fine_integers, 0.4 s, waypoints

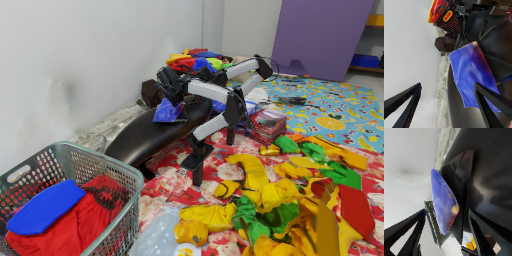R 249 -43 355, 68 47 -55, -43 -35 -83, 81. L 239 123 458, 65 -59 -48, -66 -12 -75, 97. Camera -442 953 957, 45 -70 -56, -84 -54 0
24863,-4312,35532,-19846,9884,-5731,8082,23922,12326,45782,-16574,19859,-15145,9700

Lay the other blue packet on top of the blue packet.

24426,-6129,40968,-22529,8525,-8010,9524,24172,7155,45751,-15111,18390,-17903,9796
